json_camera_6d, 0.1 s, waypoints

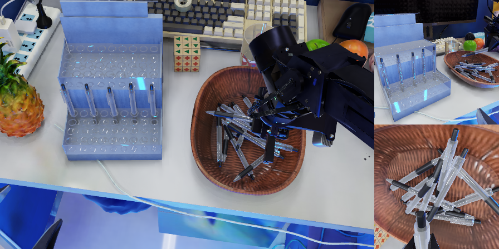R 137 -7 731, -4 20 98, -21 96 -20, 9. L -216 115 560, 52 -69 50, 85 46 -25, 88. Camera 724, 4 -55 -83
{"right": {"position": [0.137, -0.007, 0.731], "rotation": [0.977, 0.213, -0.004, -0.210, 0.956, -0.204], "gripper": 0.009}, "left": {"position": [-0.216, 0.115, 0.560], "rotation": [0.054, -0.559, -0.828, 0.853, 0.457, -0.253], "gripper": 0.088}}

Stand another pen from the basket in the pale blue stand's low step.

{"right": {"position": [0.135, -0.009, 0.727], "rotation": [0.975, 0.220, 0.004, -0.215, 0.956, -0.200], "gripper": 0.000}, "left": {"position": [-0.216, 0.115, 0.560], "rotation": [0.054, -0.558, -0.828, 0.852, 0.457, -0.253], "gripper": 0.088}}
